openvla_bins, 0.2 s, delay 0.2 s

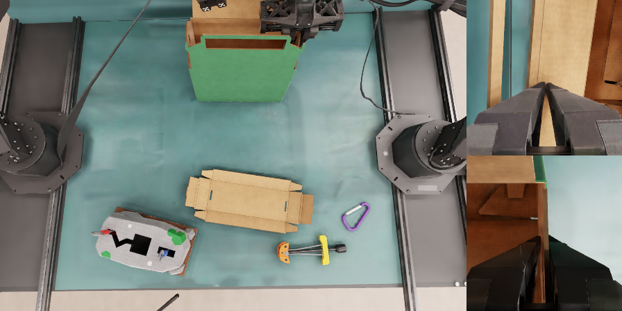R 129 -241 587, 2 26 97, 100 -2 -2, 2. L -23 -337 540, 29 -1 96, 10 100 -2, 0. Camera 681, 2 -19 -98

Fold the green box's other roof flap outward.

129 128 128 128 128 128 0 129 149 117 123 129 128 0
